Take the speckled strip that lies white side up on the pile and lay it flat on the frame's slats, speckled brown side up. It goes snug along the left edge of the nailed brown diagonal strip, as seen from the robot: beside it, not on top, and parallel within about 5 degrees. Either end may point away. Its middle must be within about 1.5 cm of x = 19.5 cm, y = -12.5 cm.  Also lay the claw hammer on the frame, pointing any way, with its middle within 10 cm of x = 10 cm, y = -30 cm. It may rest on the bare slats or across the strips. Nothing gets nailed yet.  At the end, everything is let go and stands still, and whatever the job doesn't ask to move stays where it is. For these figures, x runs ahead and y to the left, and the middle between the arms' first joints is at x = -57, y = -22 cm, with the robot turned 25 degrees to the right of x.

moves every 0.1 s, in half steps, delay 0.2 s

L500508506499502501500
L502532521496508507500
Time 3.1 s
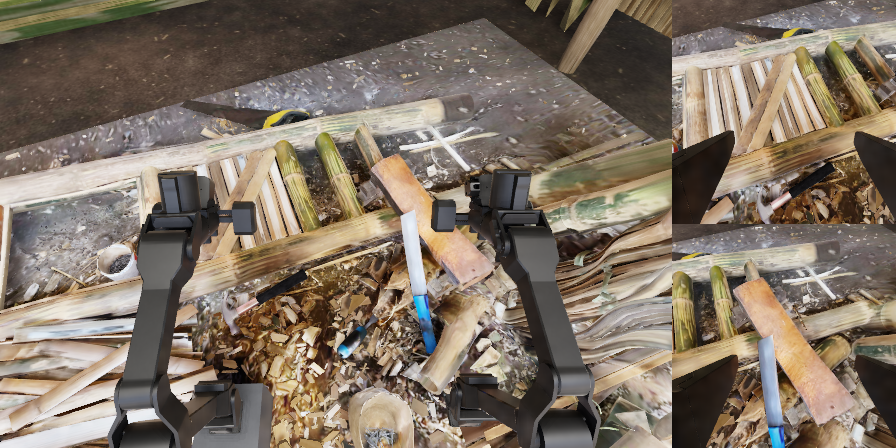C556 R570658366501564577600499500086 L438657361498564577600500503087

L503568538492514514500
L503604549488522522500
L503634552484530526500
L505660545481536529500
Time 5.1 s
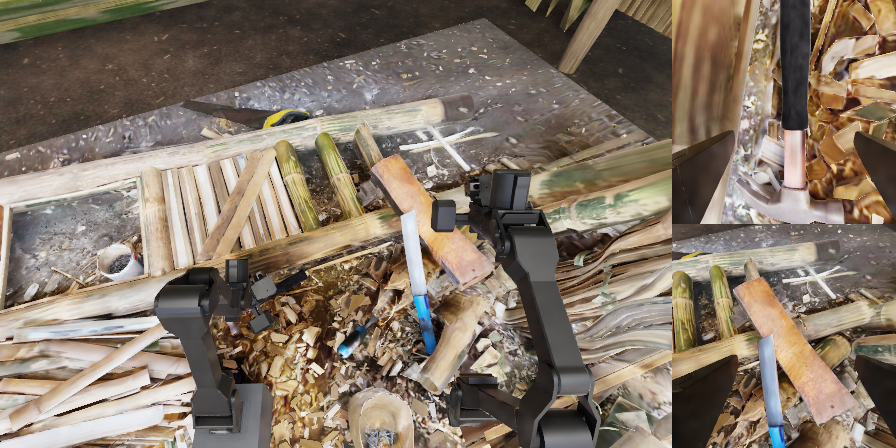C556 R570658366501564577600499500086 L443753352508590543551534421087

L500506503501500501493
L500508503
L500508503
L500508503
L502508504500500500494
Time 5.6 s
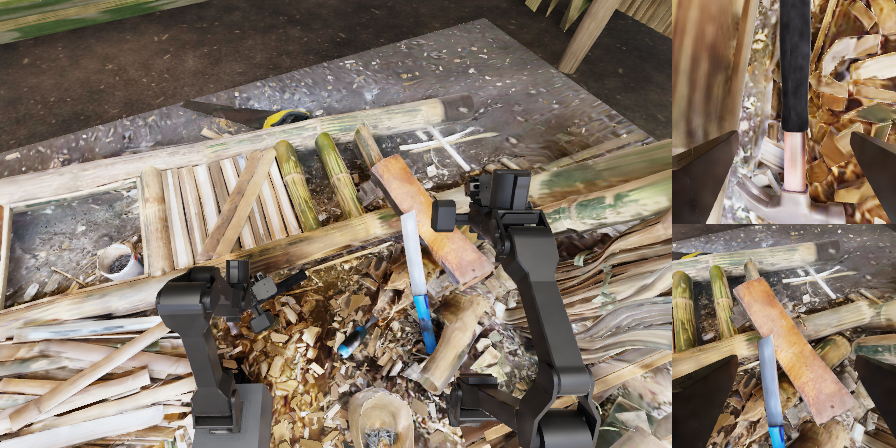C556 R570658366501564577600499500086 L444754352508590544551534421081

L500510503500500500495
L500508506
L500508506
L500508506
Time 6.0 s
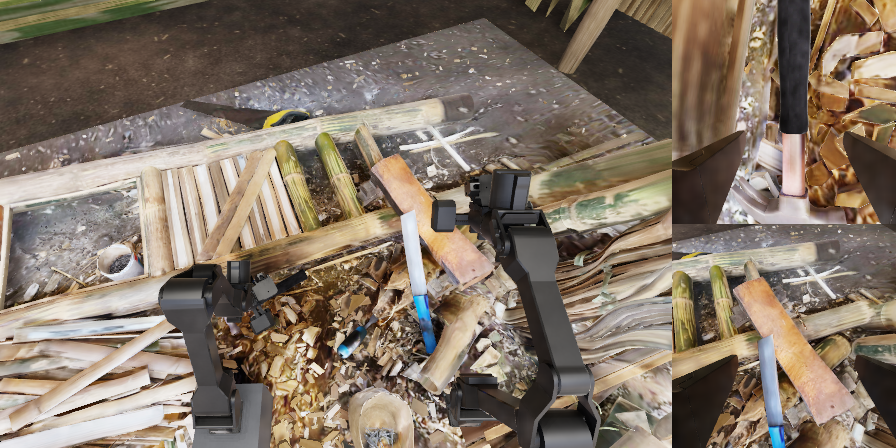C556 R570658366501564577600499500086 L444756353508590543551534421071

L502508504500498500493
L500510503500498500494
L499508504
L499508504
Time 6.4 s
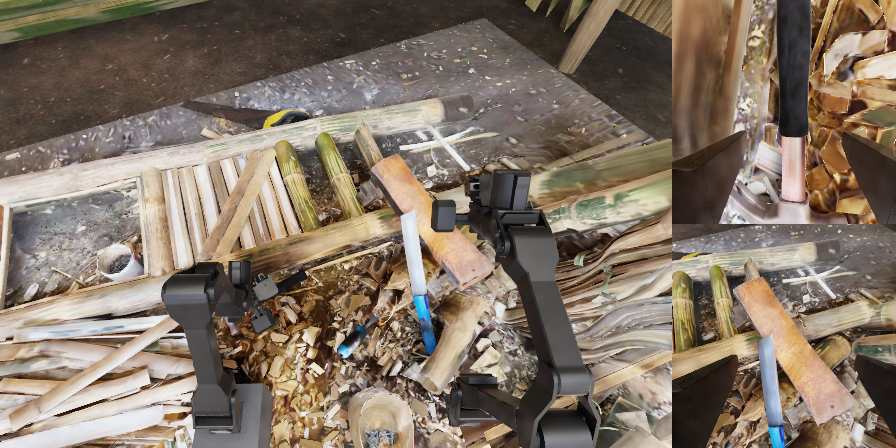C556 R570658366501564577600499500086 L444758353507590543551534421067

L500506506
L502508504500500500493
L501510501500500500493
L501510501
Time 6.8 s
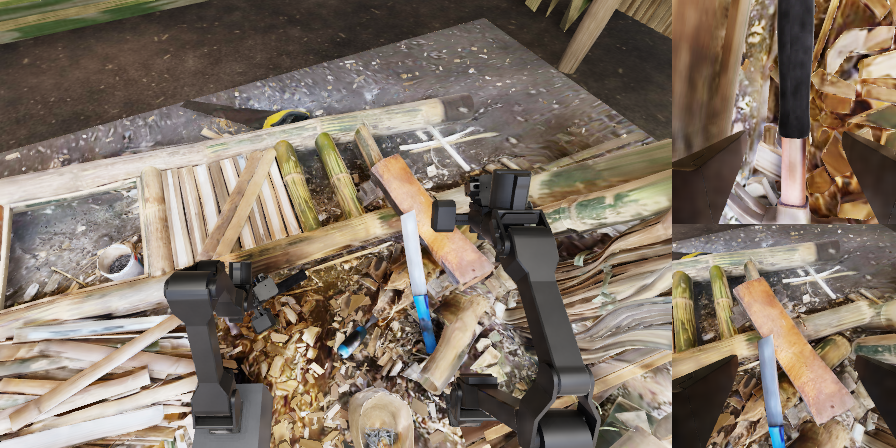C556 R570658366501564577600499500086 L443759354507590544552534422066

L502508504
L500508506
L500508506500500500494
L499508504500498500494
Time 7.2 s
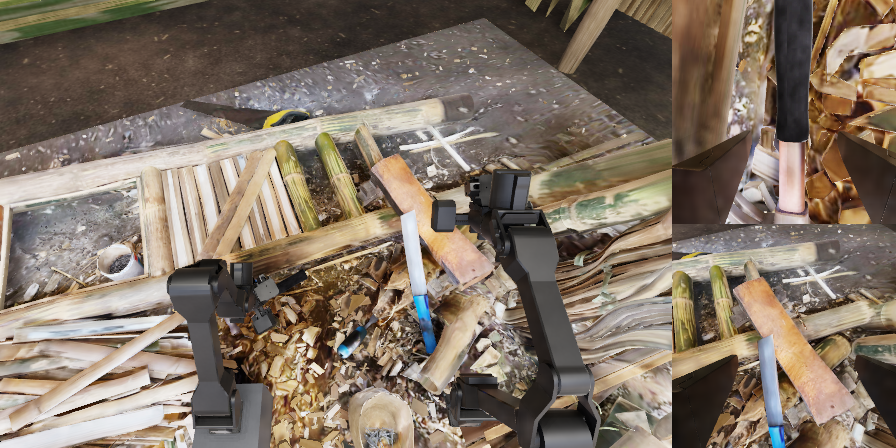C556 R570658366501564577600499500086 L444761354507590544552534421062

L502508504
L502508504
L503508503
L500508503500500500494
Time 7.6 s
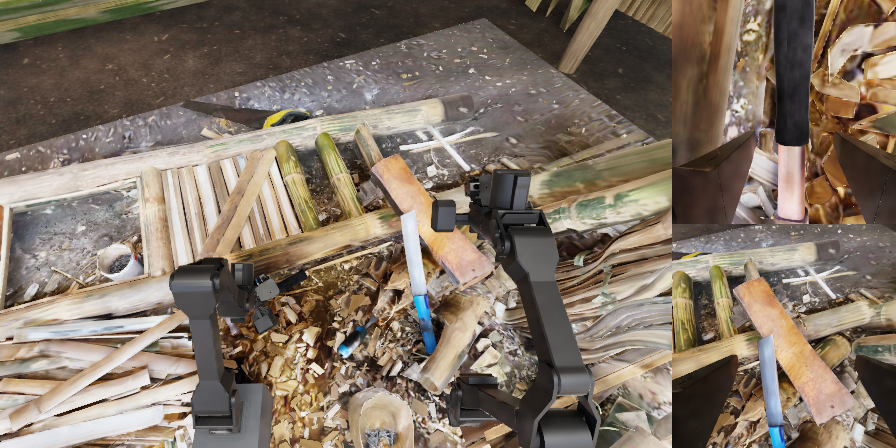C556 R570658366501564577600499500086 L444763355507590543552534422056

L499510504500500500494
L500508506
L502508504
L500508503
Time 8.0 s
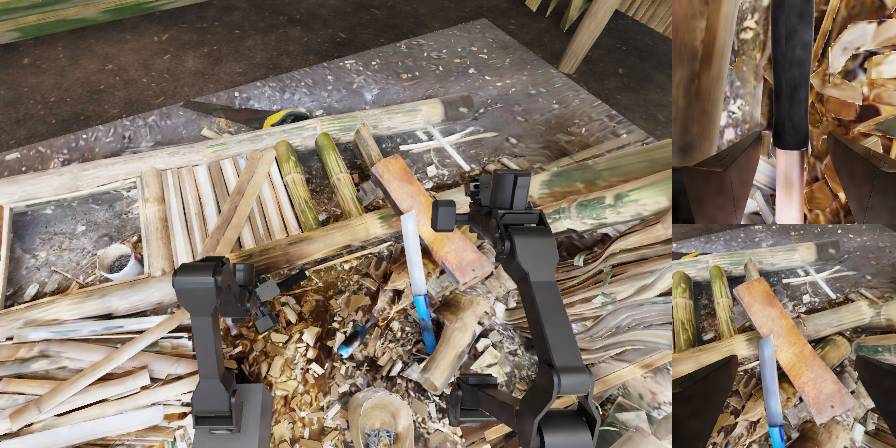C556 R570658366501564577600499500086 L444765355507590543552533422049

L502508504
L502508504
L500510503
L499506504
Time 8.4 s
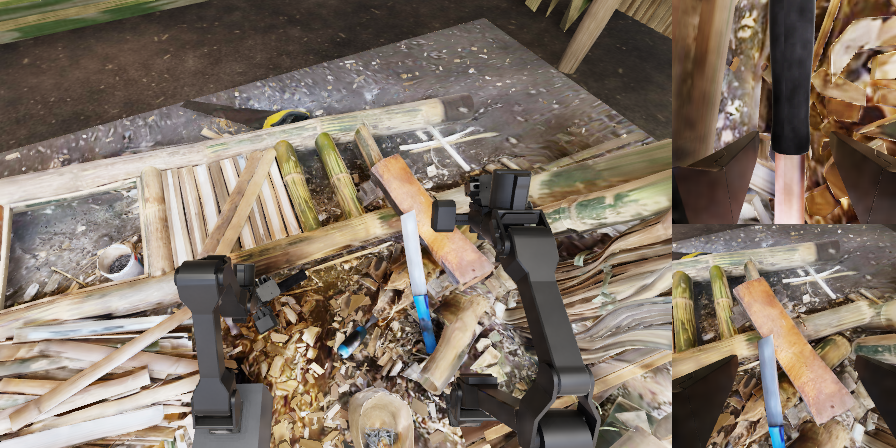C556 R570658366501564577600499500086 L444766356507590543552533422051

L500506506
L499508504
L500508506
L502506507
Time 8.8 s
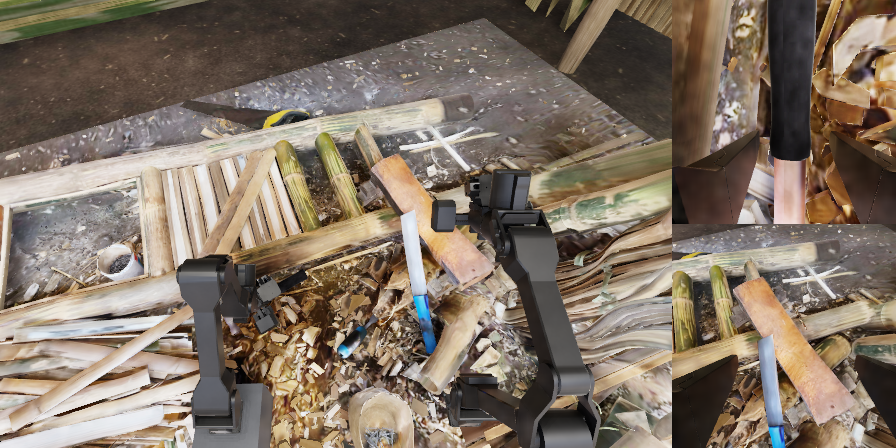C556 R570658366501564577600499500086 L444768356507590543552534421051

L502508504
L499506504
L500508503
L500508506
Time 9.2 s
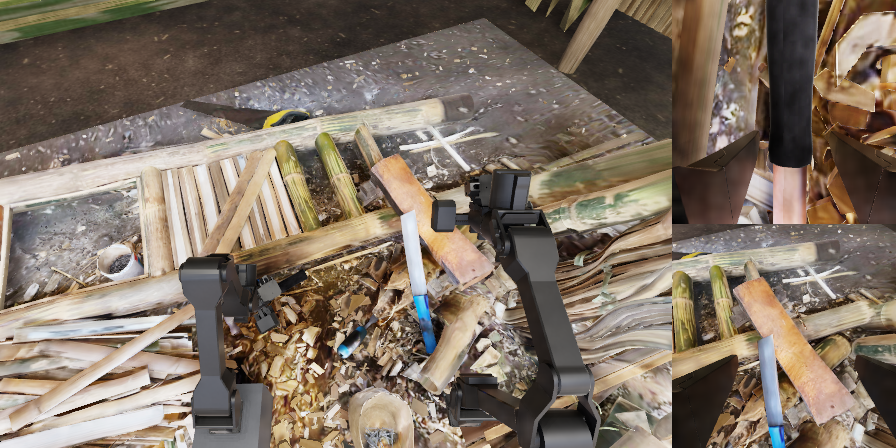C556 R570658366501564577600499500086 L444769357507590543552533421051

L500508506
L502504504
hold
hold
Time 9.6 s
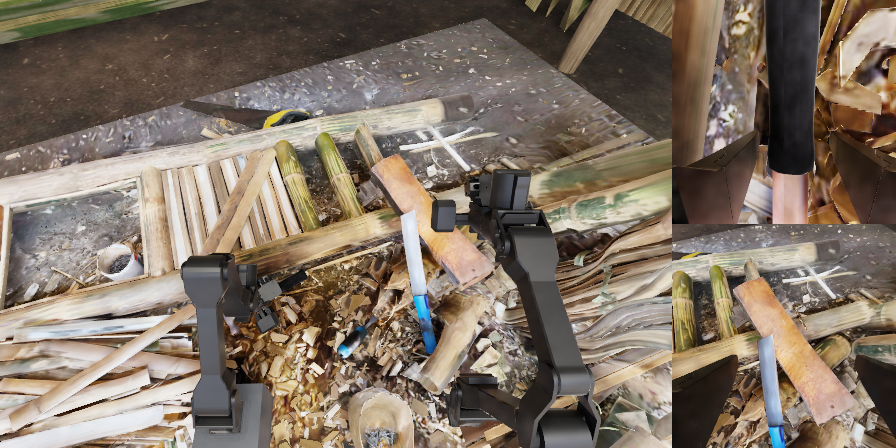C556 R570658366501564577600499500086 L444771358507590543552533421051

hold
hold
L500500500500500500460
L500498500500500500460
L499498501500500500465
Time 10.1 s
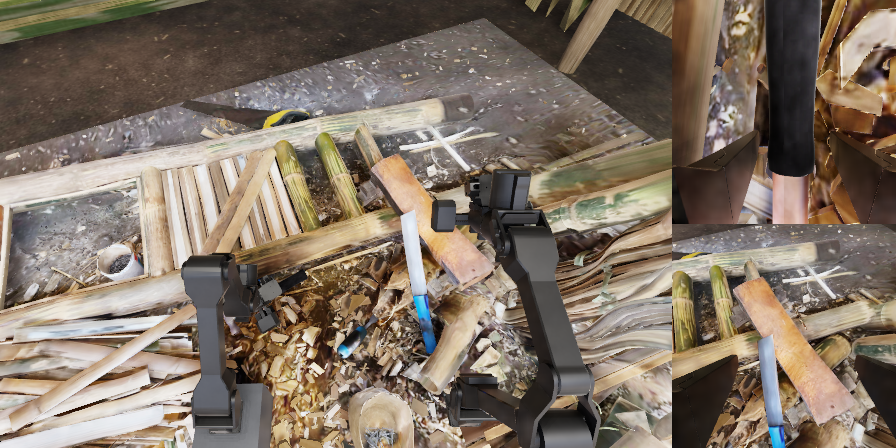C556 R570658366501564577600499500086 L444771358507590543552534422043

L499500499500500500473
L501502499500500500473
L501500499500500500473
L505476486
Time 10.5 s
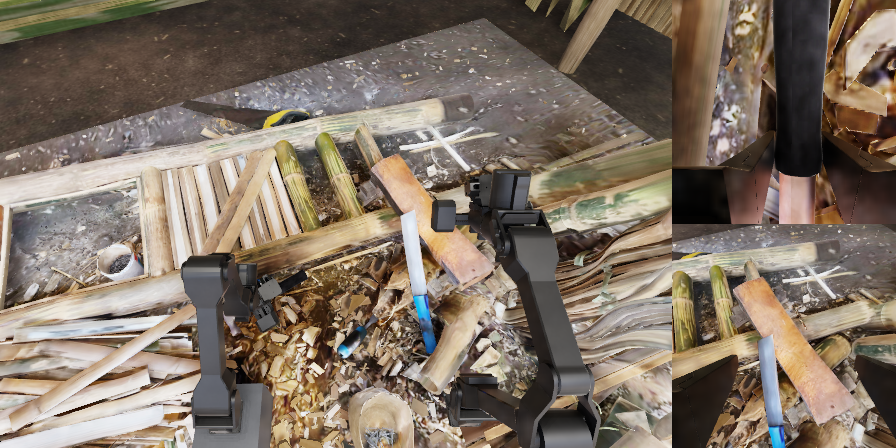C556 R570658366501564577600499500086 L444770358507590544552534422028

L509450473
L509426473
L508416480
L505400491
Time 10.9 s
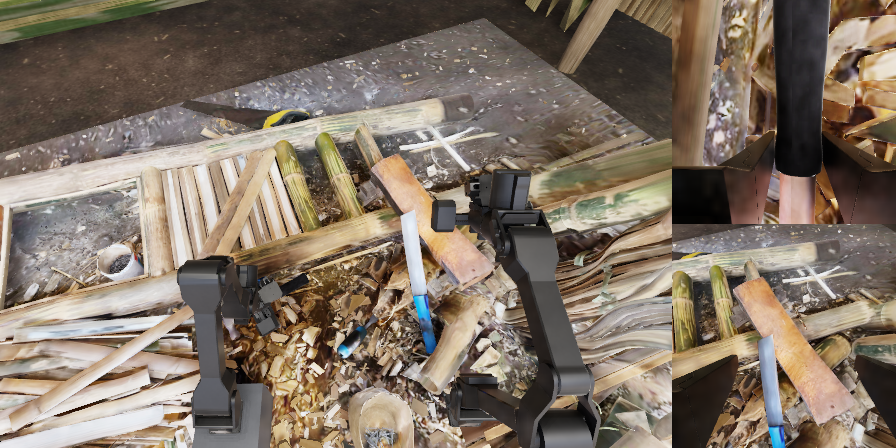C556 R570658366501564577600499500086 L445767354507591542552532421028

L503390494
L501384499
L501384499
L502426504
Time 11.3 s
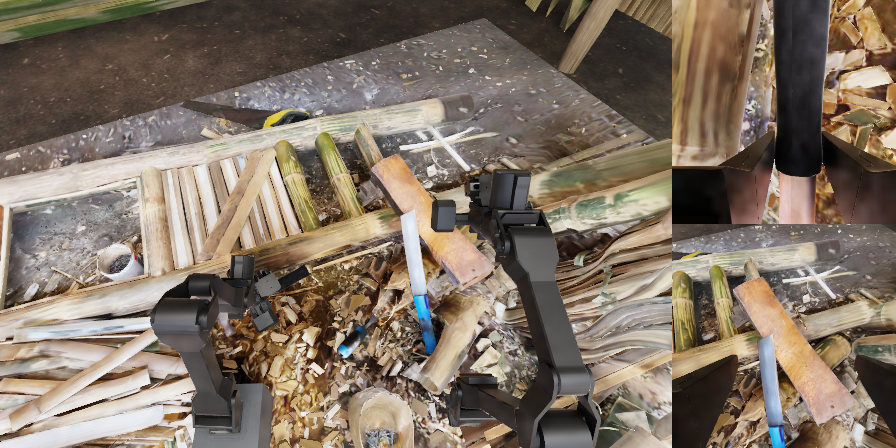C556 R570658366501564577600499500086 L446745351507591542552533421028

L500472506
L499496507
L497494506
L500494506
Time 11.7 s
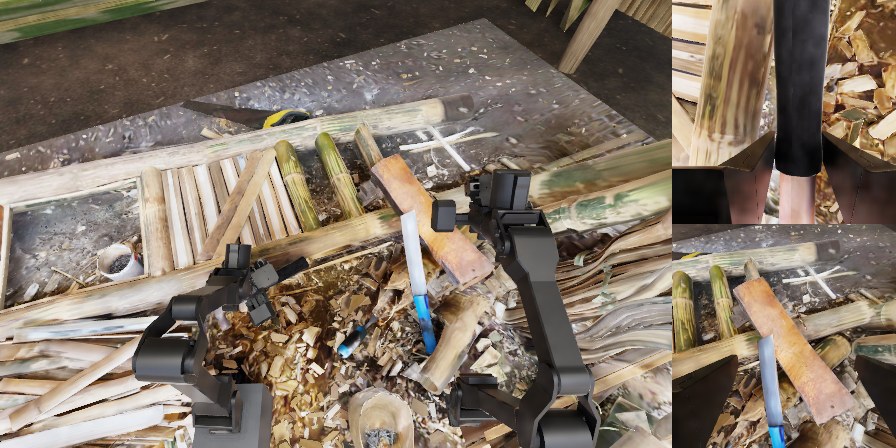C556 R570658366501564577600499500086 L447734351507590542552533421028

L499496504
L499496504
L500496503
hold
hold
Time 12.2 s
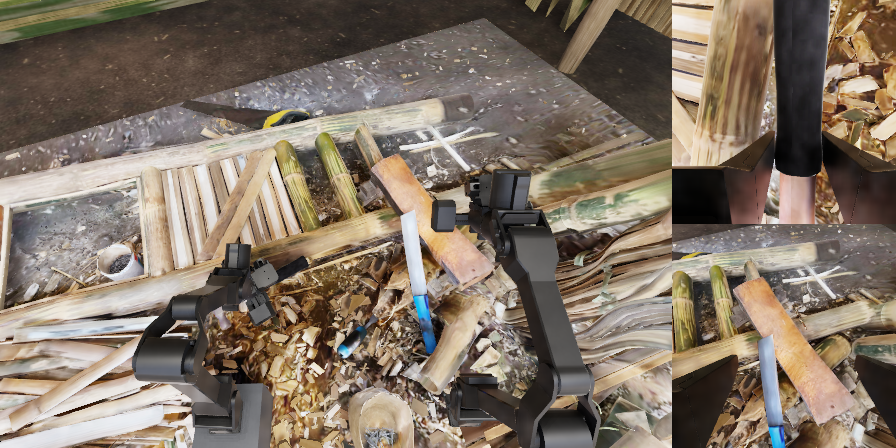C556 R570658366501564577600499500086 L447734351507590543552533421028

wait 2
L500500506
L499496516500496500490
L497492530500494500490
L493490546500492500490
L492488558500490500490
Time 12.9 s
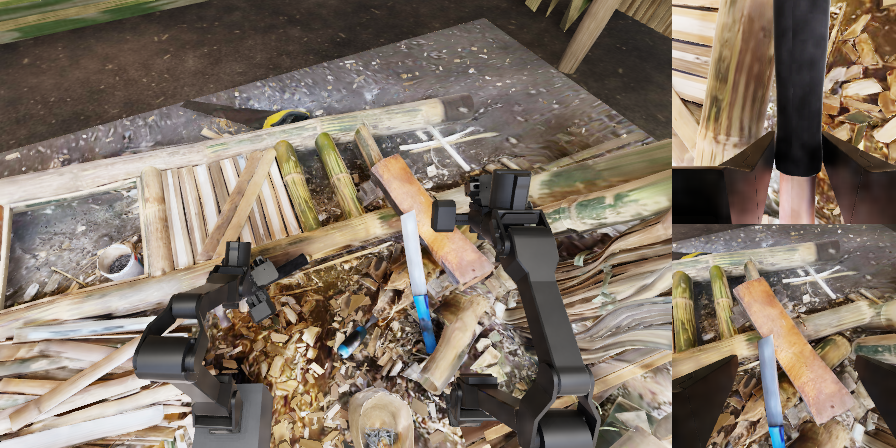C556 R570658366501564577600499500086 L447733353506590543553533422028

L490486570503486500490
L488484581503482500490
L488486590503482500490
L485488595501480501490
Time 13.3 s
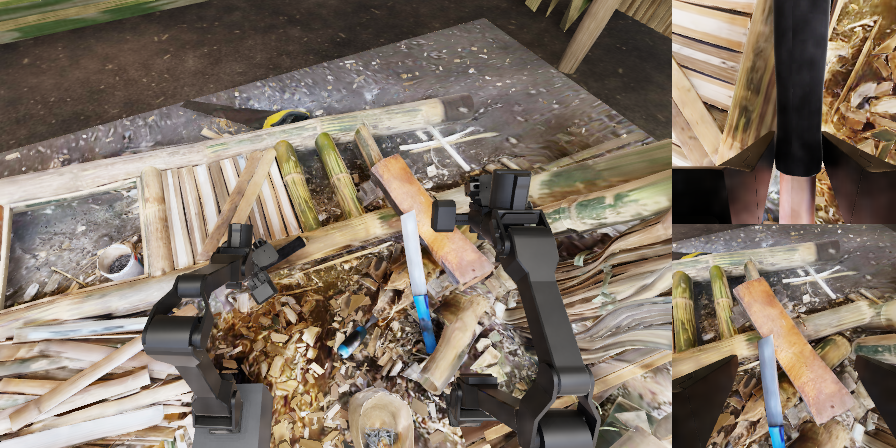C556 R570658366501564577600499500086 L445731365503590544559534427028

L487492597503480500490
L487492600504480501490
L484496600504478501490
L481500597503476500490
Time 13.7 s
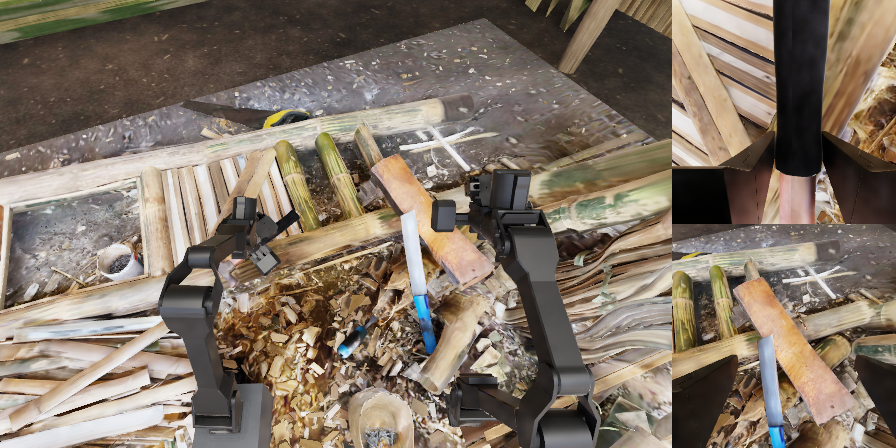C556 R570658366501564577600499500086 L442729382497589545567535435028

L482504593504478498490
L482506587506478500490
L483510583506478500490
L483512574506478500490
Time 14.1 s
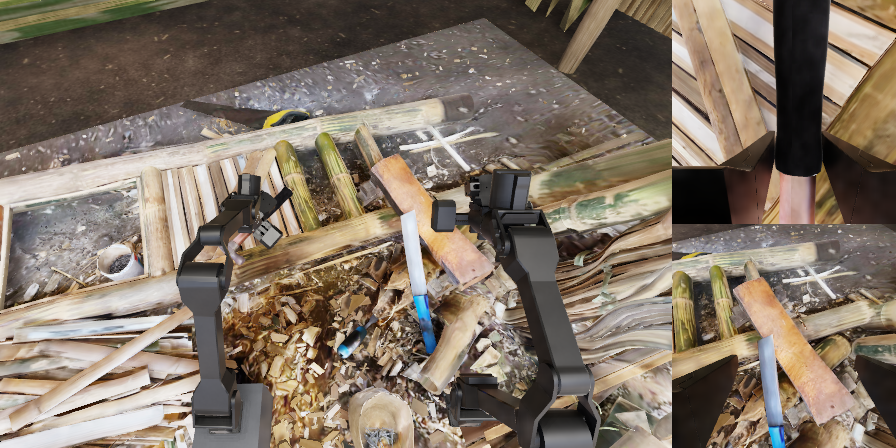C556 R570658366501564577600499500086 L439731403489588546577537448028

L484514567506480500490
L485512557504482501490
L485514549504484501490
L486512542506486500490
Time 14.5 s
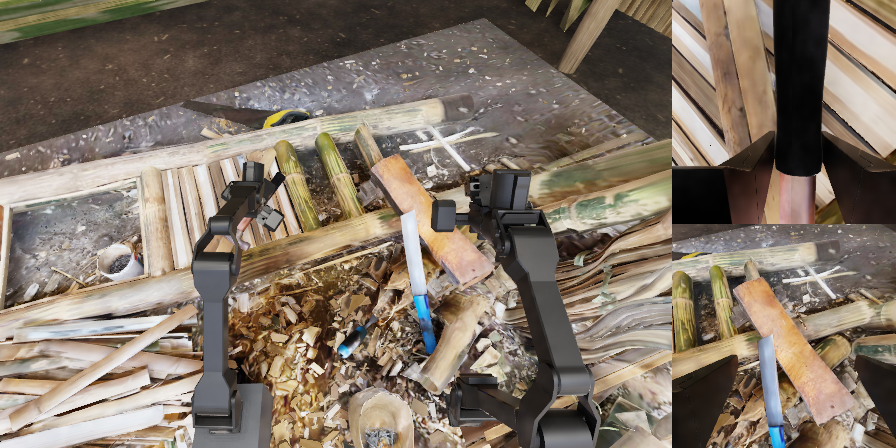C556 R570658366501564577600499500086 L436734417482587546584538461028

L489510533506488500490
L491508524503490500490
L495506517503492500490
L496502510
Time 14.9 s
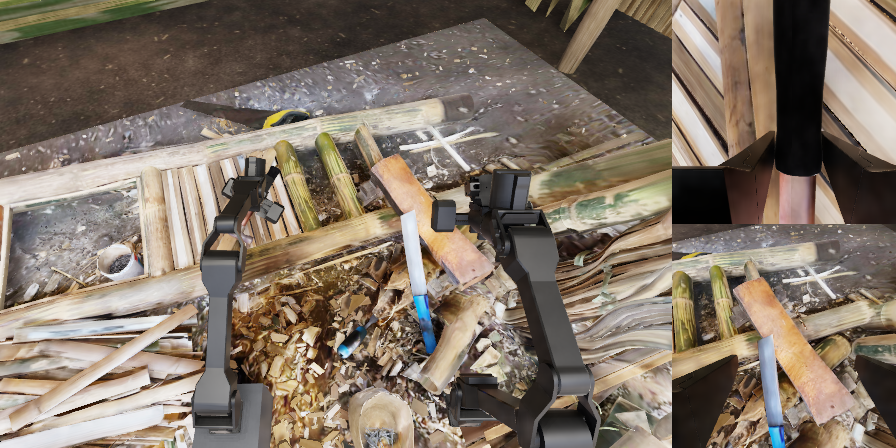C556 R570658366501564577600499500086 L433738425477585547587540470028

L499500504
L500496503
hold
L500496503
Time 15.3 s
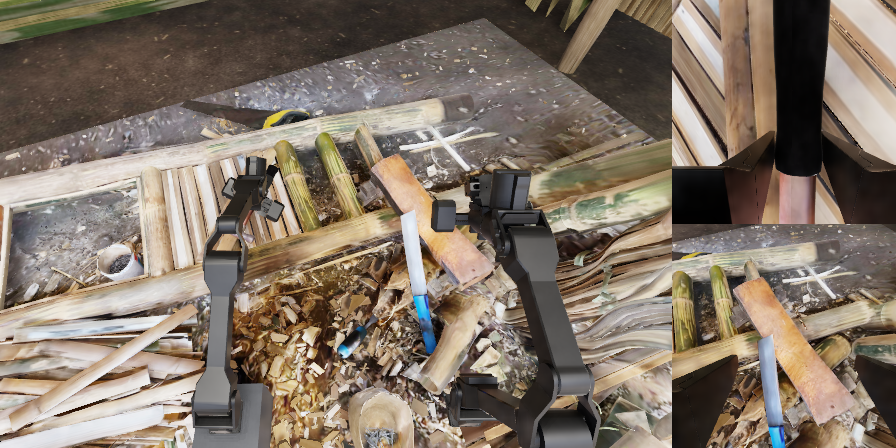C556 R570658366501564577600499500086 L433739426476585546587540472028

L499496501
L501496501
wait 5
L500504500
L500506500
L500510500
L500512500
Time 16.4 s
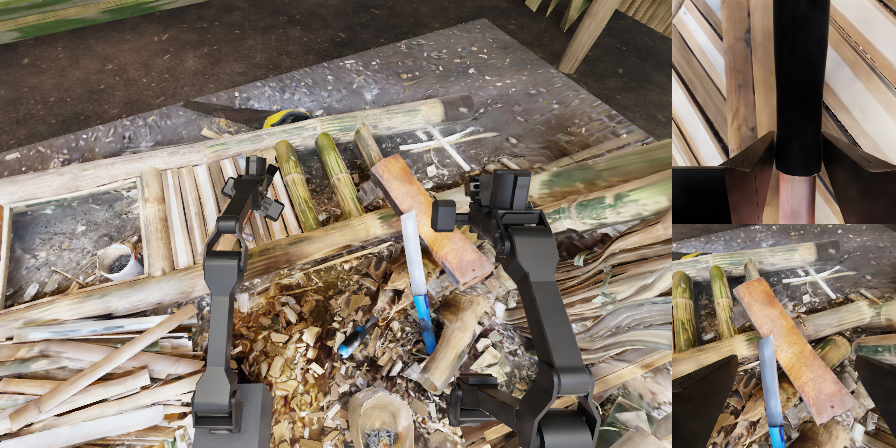C556 R570658366501564577600499500086 L432739427476585547587540473028

L500512500
L500512500
L500512500
L500510503
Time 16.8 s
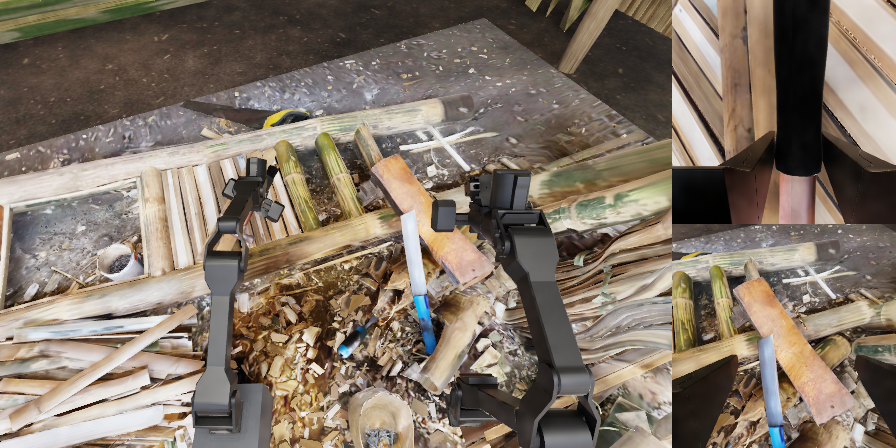C556 R570658366501564577600499500086 L432740427476585547587540473028

L499512501
L500508500
L500510500
L500510500
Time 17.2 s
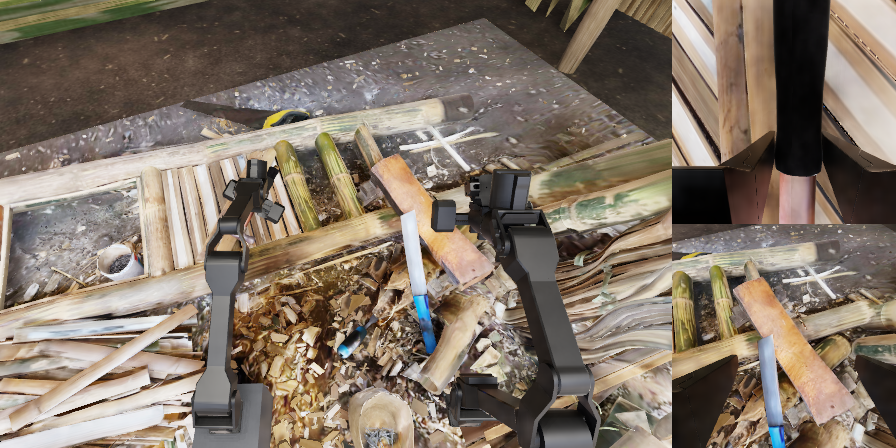C556 R570658366501564577600499500086 L432742427476585547587540473028

L500512500
L503512500
L500508500
L500508500
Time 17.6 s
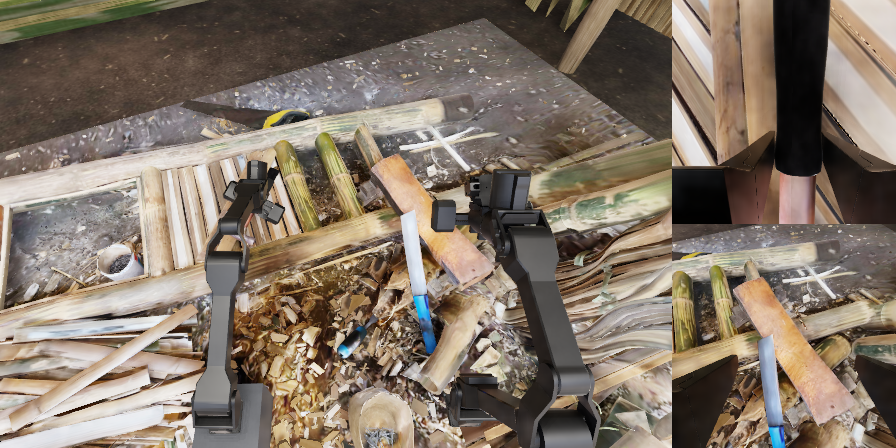C556 R570658366501564577600499500086 L432744427476585547587540473028

L500510500
L500510500
L500512500
L500512500
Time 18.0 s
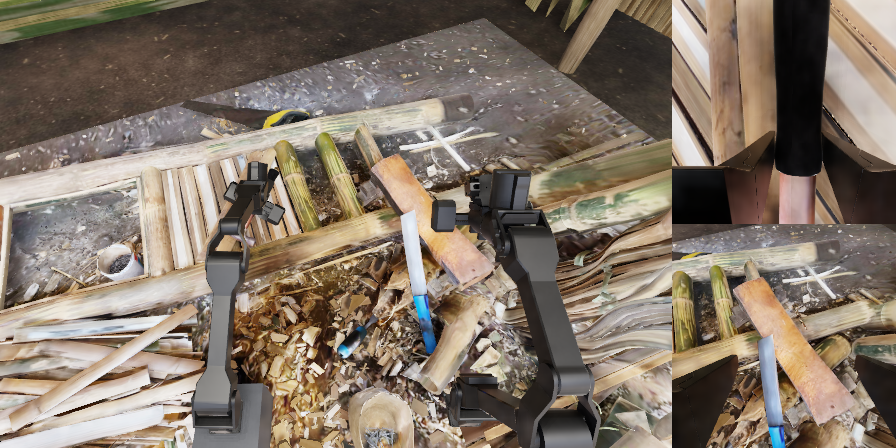C556 R570658366501564577600499500086 L432745427476585547587540473028

L500510500
L500510500
L500514497
L501512499
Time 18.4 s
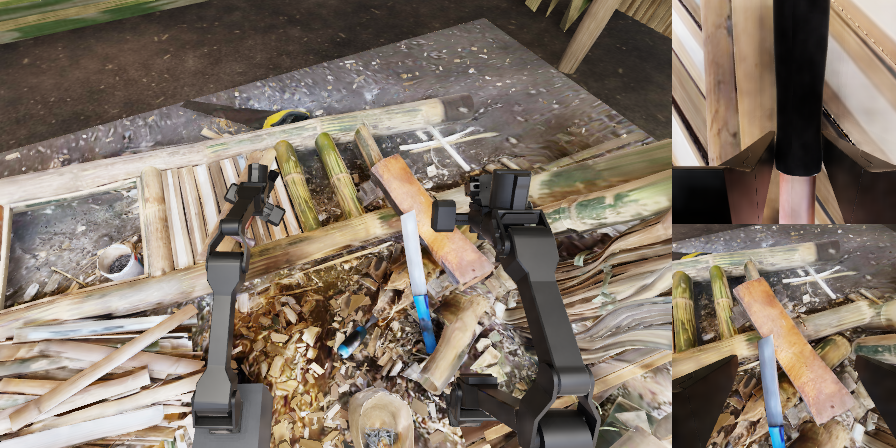C556 R570658366501564577600499500086 L432747428476585547587540473028

L500514497
L500512500
L500516497
L503516497
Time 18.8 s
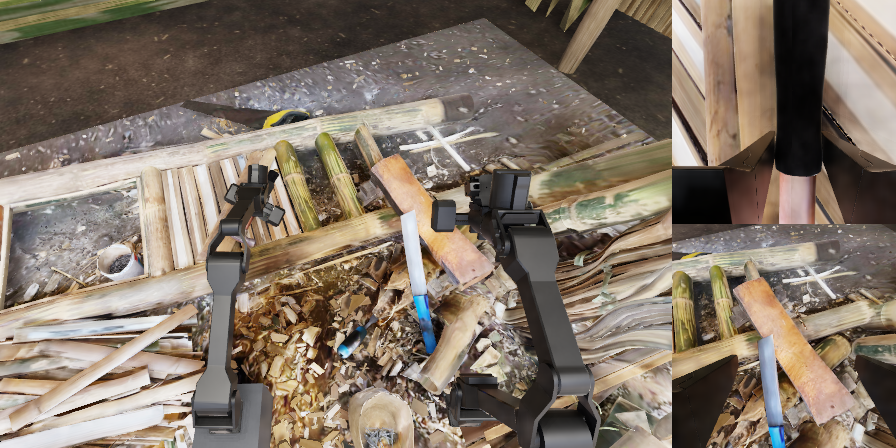C556 R570658366501564577600499500086 L432747428475584548587541473028

L503518497
L503516497
L504516496
L500500500500500500490
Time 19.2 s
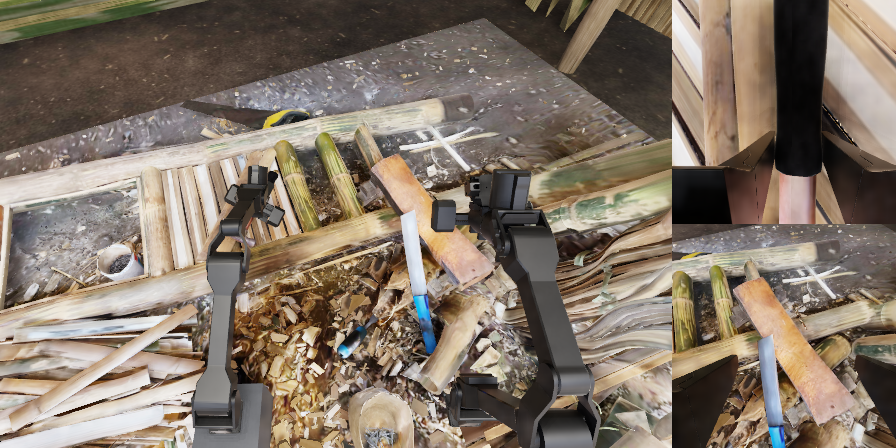C556 R570658366501564577600499500086 L432749428475584548587541473028

L500500500
L503506500
L503506497
L501504499500500500517
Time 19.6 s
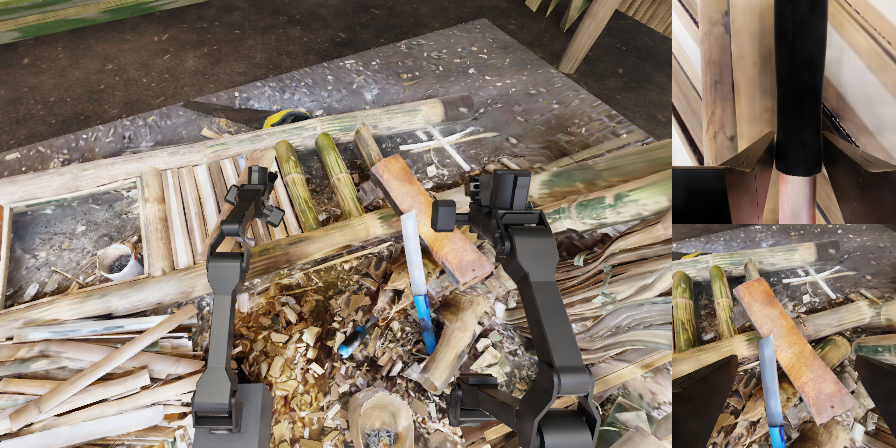C556 R570658366501564577600499500086 L432749428475584548587541473028

L503504497499500499517
L501506499499500499517
L500506497
L498508496
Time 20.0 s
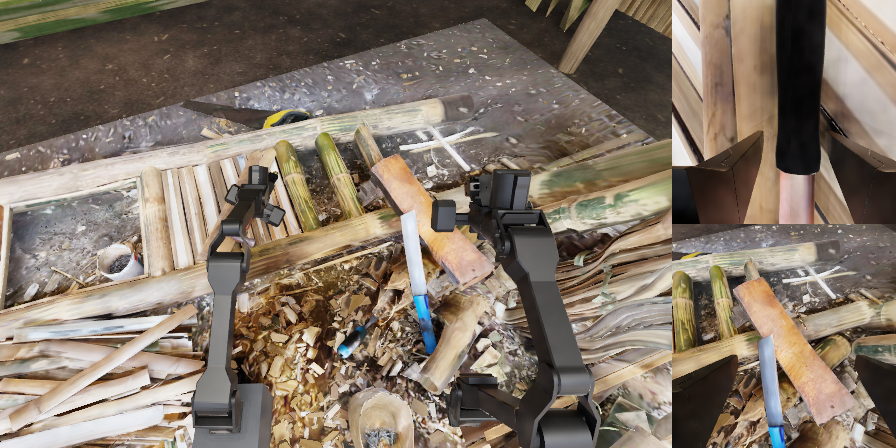C556 R570658366501564577600499500086 L432748429475584549587541474045

L500506497
hold
L500504497
L508462488500500500509
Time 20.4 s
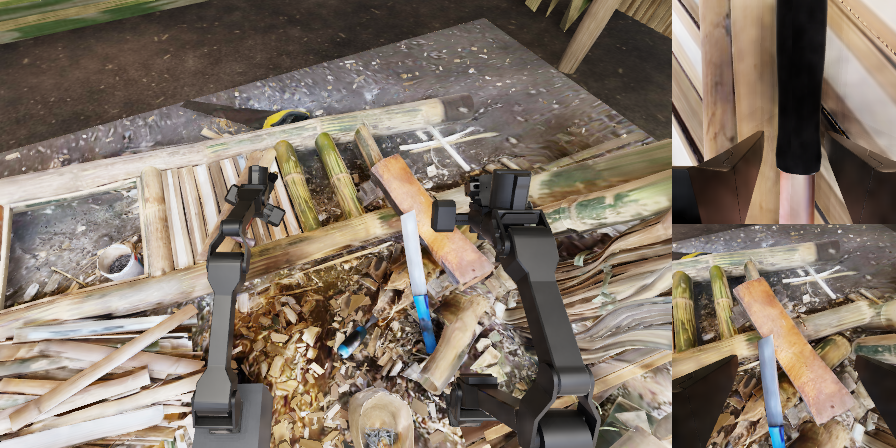C556 R570658366501564577600499500086 L432749429475584549587541474044

L510420477500500500509
L514396473500500500514
L515390475501500501508
L508438483500500500506
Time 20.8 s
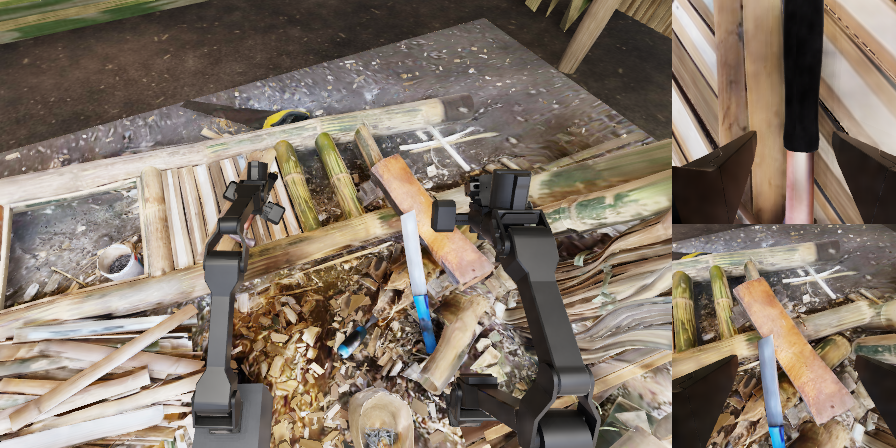C556 R570658366501564577600499500086 L433739426475584548587541474056

L501482493
hold
hold
hold
